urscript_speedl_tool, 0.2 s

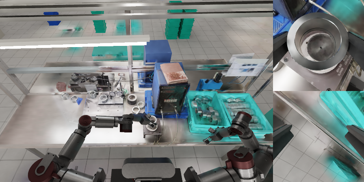R 506 1026 455, 2 95 32, 77 -22 60, 82. L 118 1069 616, 54 76 36, 54 1 -84, 76. Camera 1236, -1 75 66, 100 2 0

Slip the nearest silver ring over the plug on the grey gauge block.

speedl(in_tool([0.000, 0.000, 0.000, 0.00, 0.00, 0.00]), a=5) # right
rq_move(3) # right
speedl(in_tool([-0.005, 0.005, 0.000, 0.00, 0.00, 0.00]), a=5) # left
rq_move(148) # left
